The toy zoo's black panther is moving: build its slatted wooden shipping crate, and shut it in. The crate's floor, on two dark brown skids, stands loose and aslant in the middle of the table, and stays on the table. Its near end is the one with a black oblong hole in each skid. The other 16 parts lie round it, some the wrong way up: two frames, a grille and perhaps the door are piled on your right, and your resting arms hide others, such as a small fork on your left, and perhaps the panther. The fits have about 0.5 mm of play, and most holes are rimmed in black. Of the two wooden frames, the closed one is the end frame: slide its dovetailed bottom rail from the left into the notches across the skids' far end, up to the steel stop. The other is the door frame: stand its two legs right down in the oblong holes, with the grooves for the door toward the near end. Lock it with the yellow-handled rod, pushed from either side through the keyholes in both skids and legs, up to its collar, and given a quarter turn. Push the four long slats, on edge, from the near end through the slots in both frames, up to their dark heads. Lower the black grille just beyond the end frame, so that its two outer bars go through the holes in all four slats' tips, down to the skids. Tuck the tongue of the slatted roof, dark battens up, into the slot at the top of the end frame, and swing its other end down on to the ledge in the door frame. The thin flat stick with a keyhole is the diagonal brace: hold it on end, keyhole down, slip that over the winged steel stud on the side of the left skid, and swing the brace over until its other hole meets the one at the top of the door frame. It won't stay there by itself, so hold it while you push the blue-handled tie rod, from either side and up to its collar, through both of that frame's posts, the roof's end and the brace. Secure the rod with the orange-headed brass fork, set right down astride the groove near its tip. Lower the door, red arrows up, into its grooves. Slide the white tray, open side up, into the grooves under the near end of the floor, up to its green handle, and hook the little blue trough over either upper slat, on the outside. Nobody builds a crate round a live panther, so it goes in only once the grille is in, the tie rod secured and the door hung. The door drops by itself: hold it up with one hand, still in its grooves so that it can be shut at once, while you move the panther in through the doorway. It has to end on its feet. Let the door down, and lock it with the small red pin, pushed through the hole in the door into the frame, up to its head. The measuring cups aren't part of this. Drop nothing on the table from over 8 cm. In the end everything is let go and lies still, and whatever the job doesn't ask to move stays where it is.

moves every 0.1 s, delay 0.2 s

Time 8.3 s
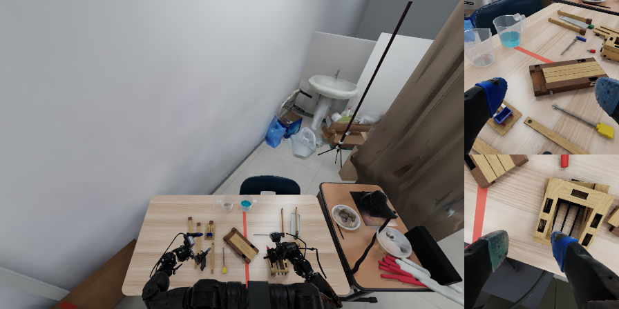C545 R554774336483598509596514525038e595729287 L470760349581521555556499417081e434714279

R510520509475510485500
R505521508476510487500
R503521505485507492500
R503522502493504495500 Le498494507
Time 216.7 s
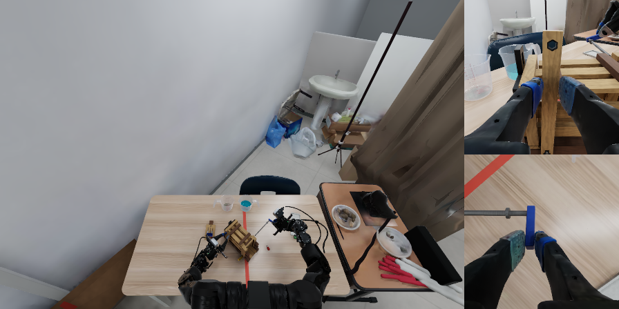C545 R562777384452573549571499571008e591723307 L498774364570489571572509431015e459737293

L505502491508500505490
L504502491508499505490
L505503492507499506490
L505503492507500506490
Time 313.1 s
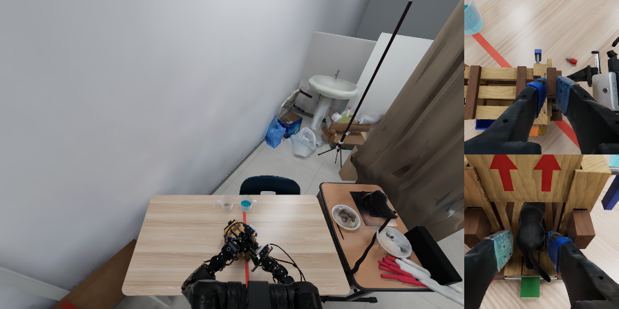C545 R529791350436538567571499570031e582740275 L528756352552567553571501430008e463739292

R514498487
R510497490
R506497494
R505498495
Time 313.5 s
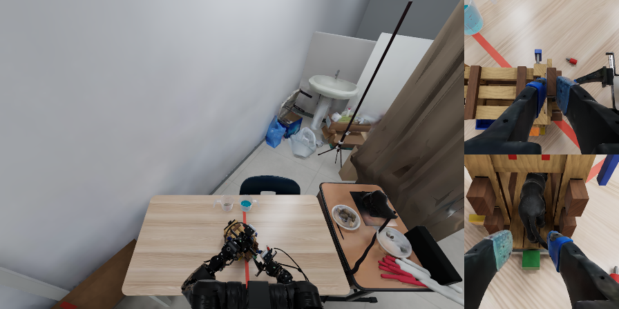C545 R534792344436538566572498570032e585739271 L528756352552567553571501430008e463739292

R505498496501499502500
R506500495
R506501495
R506502494500499502500
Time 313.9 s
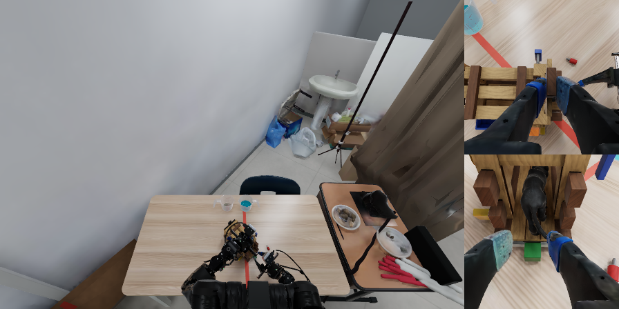C545 R536792343435537566571499570032e586738270 L528756352552567553571501430008e463739292

R506502494
R505501496
R502500497
R501499498
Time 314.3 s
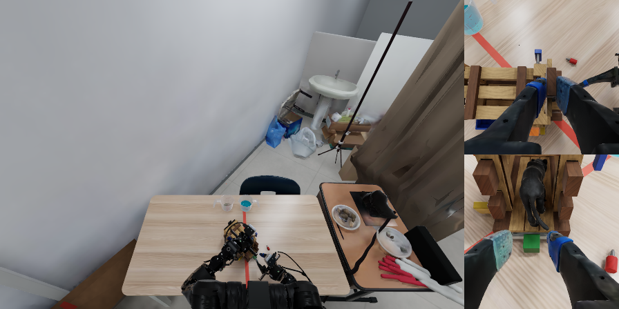C545 R538793341435536566571500570032e587738270 L528756352552567553571501430008e463739292

R500498498
R500498498
R500498499
hold
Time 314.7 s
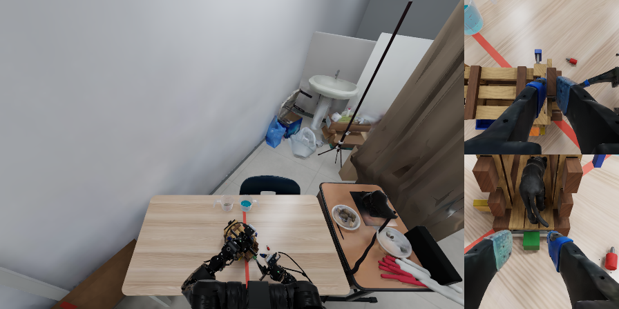C545 R538793340435537566571500570032e587738270 L528756352552567553571501430008e463739292

hold
hold
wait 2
R499503501500500500469
R499506502500501500468
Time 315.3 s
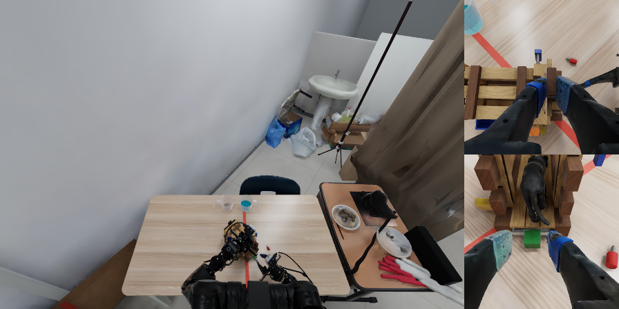C545 R538793340434536566571500571032e587738270 L528756352552567553571501430008e463739292

R499506501500501500483
R497501502
R493501506
R489502510
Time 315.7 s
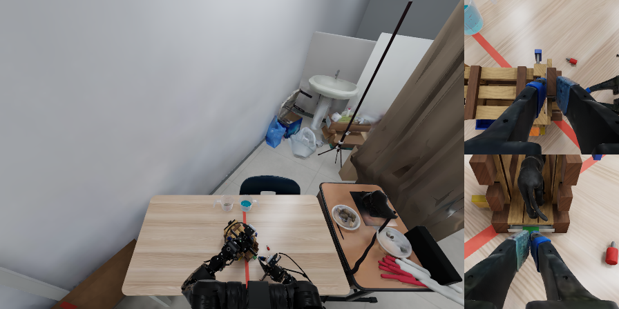C545 R539795340435536567572500570000e586738270 L528756352552567553571501430008e463739292

R487501512
R489502510
R490501510
R490501509
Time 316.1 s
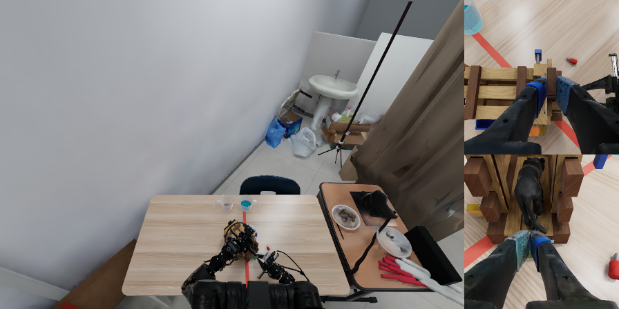C545 R536795344435535567572500570000e584740273 L528756352552567553571501430008e463739292

R490501509
R490501509
R489501509
R489500509
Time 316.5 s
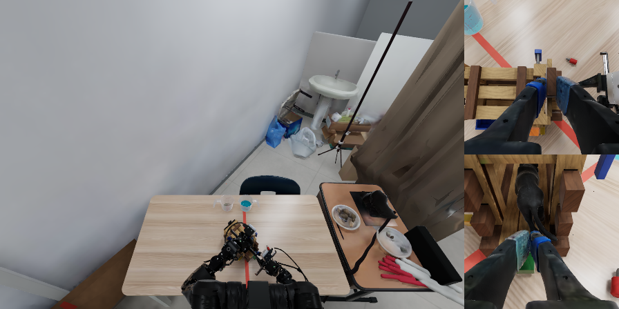C545 R533795348435535567572500569000e581741276 L528756352552567553571501430008e463739292

R489500509
R489501508
R489501508
R488500508
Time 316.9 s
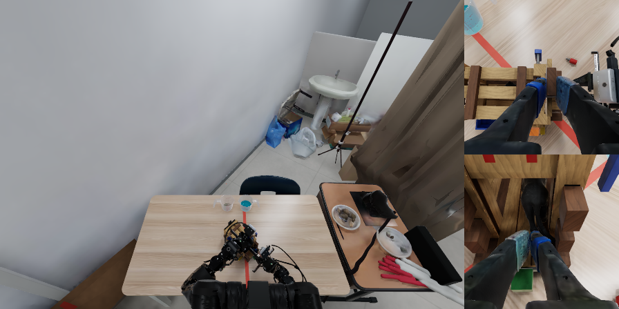C545 R530795351435535567572500570000e579742278 L528756352552567553571501430008e463739292

R489500509
R489499511
R491499511
R490499510
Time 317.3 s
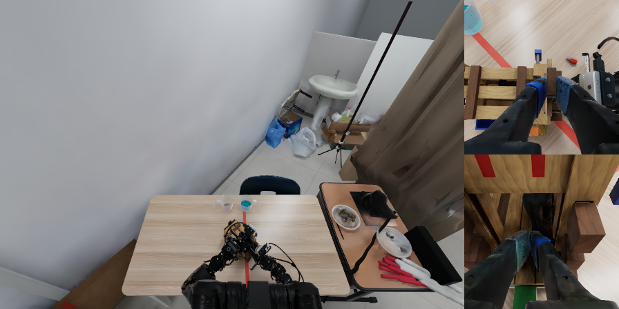C545 R526795354434536566571500570000e576742281 L528756352552567553571501430008e463739292

R494499508
R497499505
R507500494
R515500486
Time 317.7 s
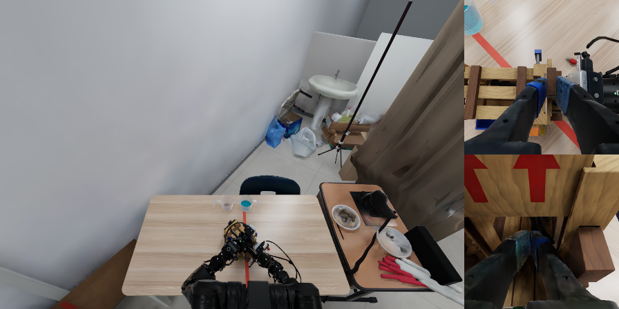C545 R524795356434536566571500570000e576742282 L528756352552567553571501430008e463739292

R521500478
R520498478
R516496482
R508497491
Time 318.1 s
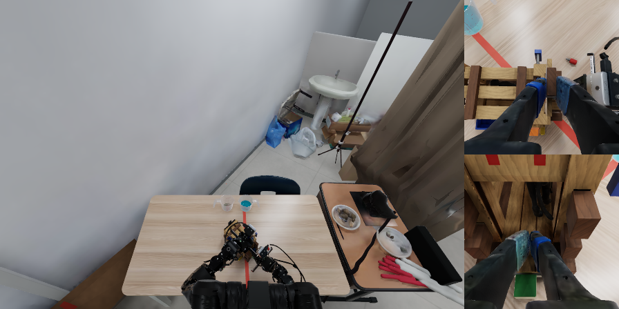C545 R531795349434536566571500570000e580741277 L528756352552567553571501430008e463739292

R507497493
R507496492
R509498491
R507497493
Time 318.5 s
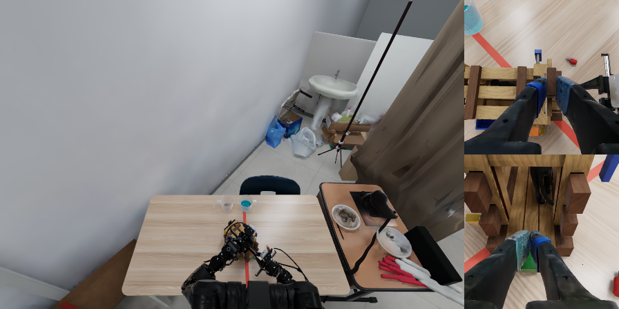C545 R534794345434536566571500571000e584740273 L528756352552567553571501430008e463739292

R506497495
R505498495
R505498495
R505498495
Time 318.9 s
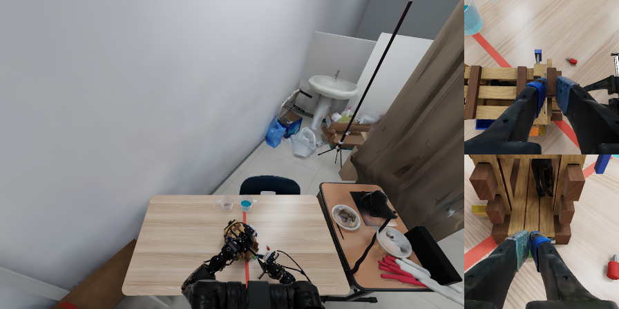C545 R537793342434536566571500571000e586738271 L528756352552567553571501430008e463739292

R504498496
R502499498
hold
hold
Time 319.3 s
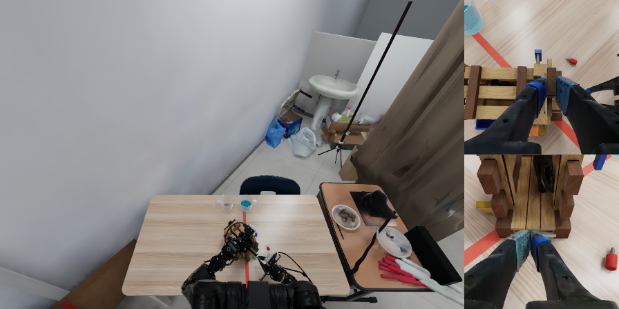C545 R538792340434536566571500571000e587738269 L528756352552567553571501430008e463739292

hold
L500503500
L500506499499500500493
L500507500
L500506500
L500507500
L499509499
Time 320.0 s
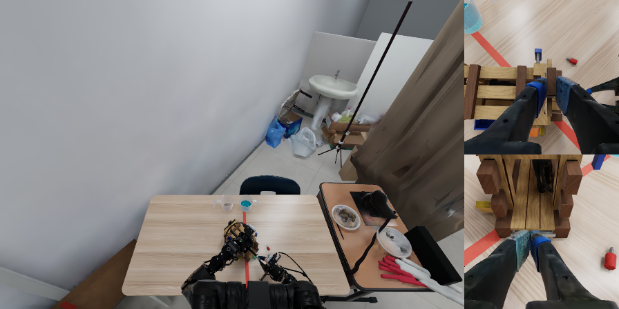C545 R538792340434536566571500570000e587737269 L528757352552567553571500430008e463739291

L500500500
L500500500
hold
hold
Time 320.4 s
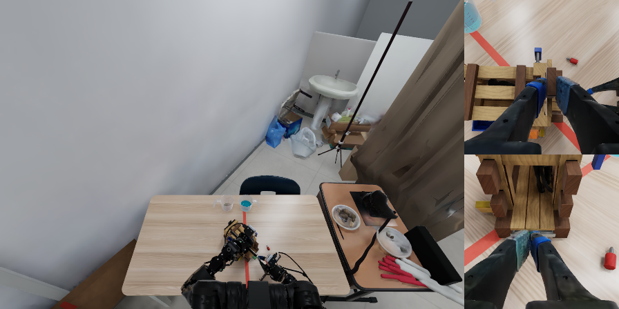C545 R538792340434536566571500570000e587737269 L528758352552567553571500430008e463740291

hold
L500504499
L500506499500501500493
L500508498
L500508498
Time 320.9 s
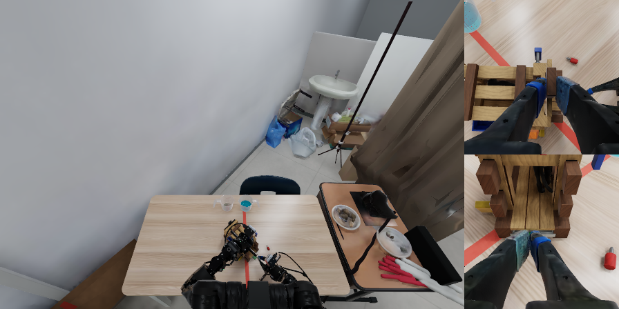C545 R538792340434536566571500570000e587737269 L528758352552567553571500430008e463740291

L500509498
L500510498
L500510498
L500510498
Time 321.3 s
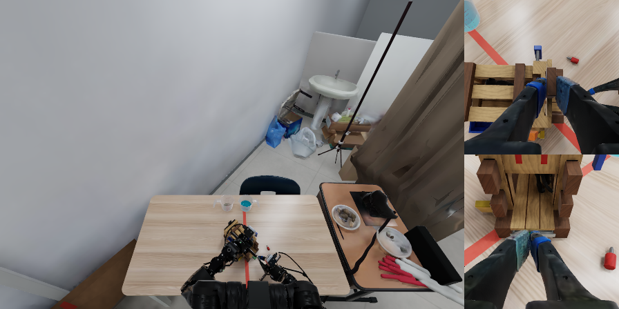C545 R538792340434536566571500570000e587737269 L528761352552567553571500430008e462740290

L500511498
L500511499
L500500500
L500500500
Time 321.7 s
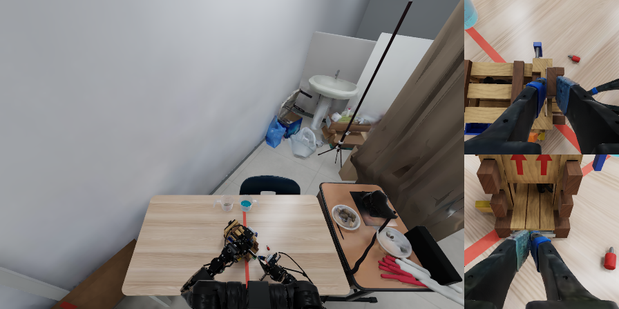C545 R538792340434536566571500570000e587737269 L528764352553567553571500430008e462740289

hold
hold
hold
L499504499
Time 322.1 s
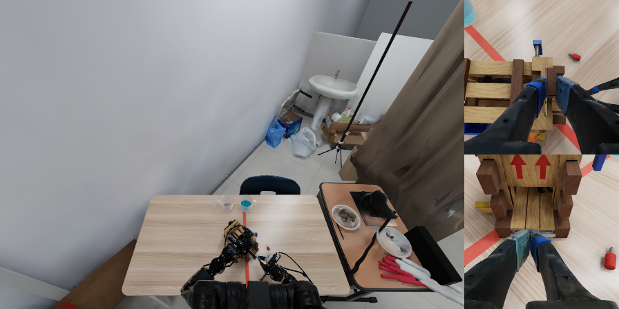C545 R538792340434536566571500570000e587737269 L528764352552567553571500430008e462740289

L499507499501500499493
L500507499
L500508498
L500508498
L500509498
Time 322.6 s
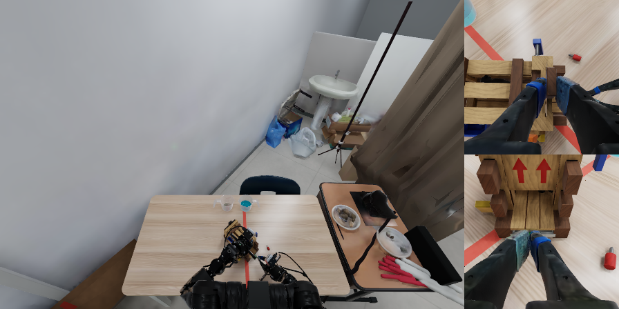C545 R538792340435536566571500570000e587737269 L528766352553566554571500430008e462740288

L500510499
L500510499
L500509499
L500509499
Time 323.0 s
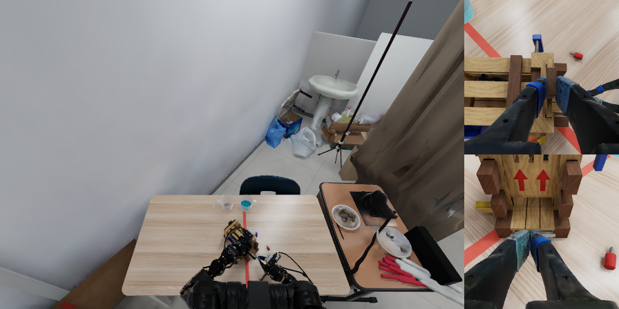C545 R538792340435536566571500570000e587737269 L528769352553566553571499430008e462740287

L500510499
L499508499
L499504499
L499502499
